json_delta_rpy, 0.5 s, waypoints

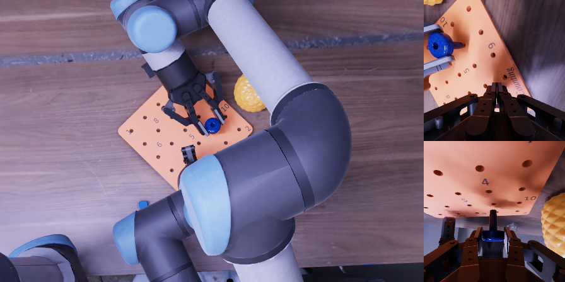R 410 -1 63, -72 -45 -53, 53 -85 0, 30. L 322 44 39, 36 10 -93, -92 -16 -37, 1. Camera 153 19 1257, 18 -2 -98, -9 -100 0

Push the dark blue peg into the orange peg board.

{"right": {"position": {"x": 0.0, "y": 0.2, "z": 0.2}, "grip": 0.00}, "left": {"position": {"x": -0.6, "y": 0.0, "z": -6.6}, "grip": 0.00}}
